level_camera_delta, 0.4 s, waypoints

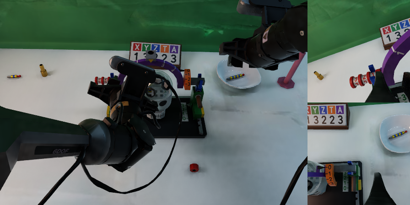R 199 344 432, -7 79 61, 100 9 0, 41. L -59 409 423, -14 31 94, 92 40 1, 25. Camera 537, 2 75 67, 100 -3 0

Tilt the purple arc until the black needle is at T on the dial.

R356471515511497494501 L447447452512527487501
